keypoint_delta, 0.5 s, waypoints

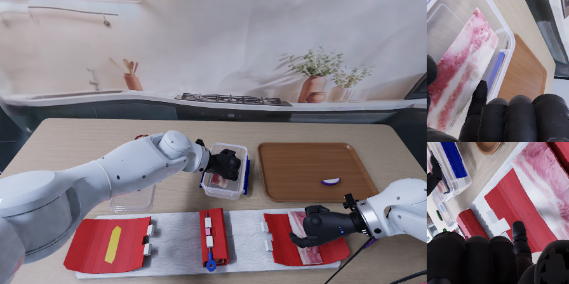R 258 623 269, 2 96 26, 100 -4 5, 68, tips -22 -115 208, -18 -198 199, -10 -146 111, 0 -145 100, 18 -139 91. L 39 622 492, 1 87 49, 99 5 -10, 55, tips 2 114 209, 7 179 202, -2 137 116, 12 137 103, 26 136 94. Camera 698, 0 72 69, 100 0 0

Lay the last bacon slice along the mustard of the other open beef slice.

R500500500496500500505500500t501500500i501501500 L500478501494498501509499500t499500500i500501500
